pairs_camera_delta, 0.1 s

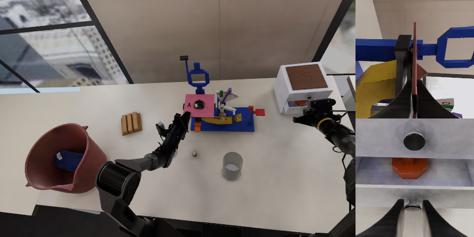R 553 -26 849, 14 -36 92, 98 -7 -18, 15. L 40 -15 855, 46 -74 48, -13 -60 -79, 4. Camera 892, -18 -51 -84

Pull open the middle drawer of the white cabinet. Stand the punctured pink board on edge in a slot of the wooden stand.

R: position x=+0 y=+38 z=-19 rotation rx=-0.1 ry=+0.0 rz=+0.0 grip=-15 | L: position x=-6 y=-4 z=-14 rotation rx=+0.5 ry=-0.1 rz=+0.1 grip=-4
